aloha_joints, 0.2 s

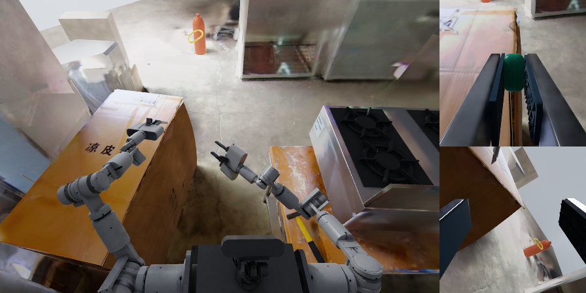R joints -34 94 44 -84 15 41 -35, 604 101 248, 74 67 -7, 40 -35 85, 60. L joints -52 68 89 -84 -105 -14 -48, 771 436 284, 90 -17 -40, -19 -98 0, 11. Camera -75 79 1106, 63 0 -78, -1 -100 0
[-0.903, 1.192, 1.555, -1.472, -1.837, -0.250, -0.836, 0.12, -0.587, 1.649, 0.762, -1.467, 0.265, 0.719, -0.611, 0.64]

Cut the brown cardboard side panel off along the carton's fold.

[-0.859, 1.203, 1.554, -1.439, -1.850, -0.267, -0.837, 0.00, -0.583, 1.649, 0.758, -1.466, 0.263, 0.713, -0.616, 0.64]
